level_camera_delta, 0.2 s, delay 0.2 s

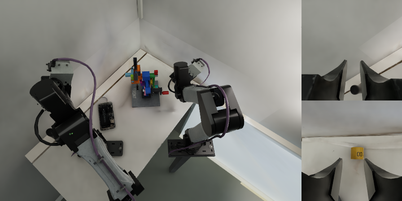R 156 772 558, 23 49 84, 75 46 -47, 39. L -334 528 314, -56 29 78, 78 51 37, 23. Camera 837, 1 88 47, 100 -1 0

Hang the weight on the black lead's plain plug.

R500500500500500500501 L501501500499502500501
